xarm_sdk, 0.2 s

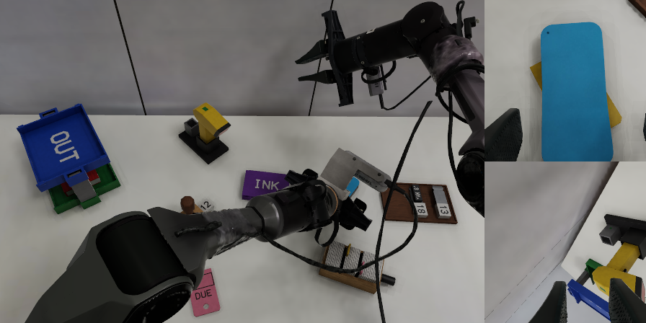R 571 -111 200, 36 70 -62, -74 -19 -65, 24. L 383 -164 49, 51 -40 -76, -64 -77 -2, 73. Camera -2 20 688, 59 -1 -80, -2 -100 0
right.set_servo_cartesian([570.9, -111.0, 199.8, -133.8, 26.5, -50.7])
right.set_gripper_position(204)
left.set_servo_cartesian([382.6, -163.7, 48.9, -178.2, -40.4, -41.0])
left.set_gripper_position(621)

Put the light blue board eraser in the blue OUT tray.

right.set_servo_cartesian([570.9, -111.0, 199.7, -133.8, 26.5, -50.8])
right.set_gripper_position(214)
left.set_servo_cartesian([393.1, -166.2, 40.4, -178.2, -40.6, -41.1])
left.set_gripper_position(625)
